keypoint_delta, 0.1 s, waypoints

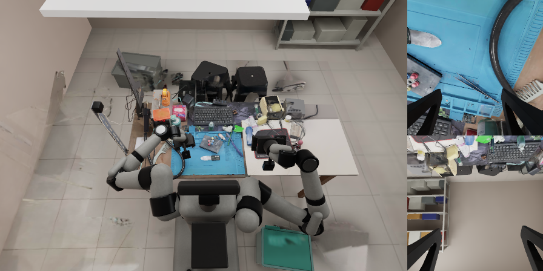R 262 806 463, 0 62 78, -100 1 0, 89. L -102 1100 568, 8 100 3, -97 9 -21, 69. Camera 1228, 0 86 51, 100 0 0

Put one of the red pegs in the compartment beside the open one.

L546510549516505494516492518
